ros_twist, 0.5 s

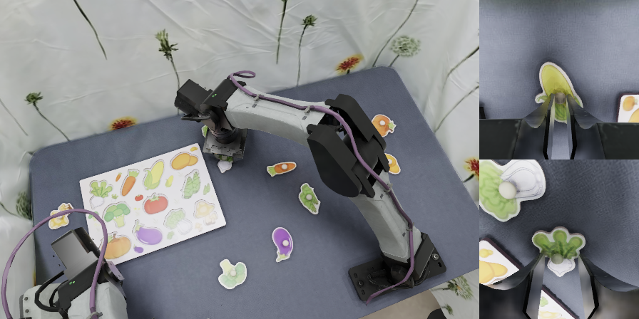R 375 14 20, 24 -14 -96, -49 -87 0, 39. L 129 359 24, 1 53 -85, 100 -1 0, 13. Camera -13 106 822, 41 -13 -90, -31 -95 0

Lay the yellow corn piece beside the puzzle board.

right_twist: {linear: {x: 0.021, y: -0.122, z: 0.098}, angular: {x: 0.16, y: -0.22, z: 0.19}}
right_gripper: {position: 0.039}
left_twist: {linear: {x: 0.057, y: -0.080, z: 0.096}, angular: {x: 0.24, y: -0.27, z: -0.47}}
left_gripper: {position: 0.000}
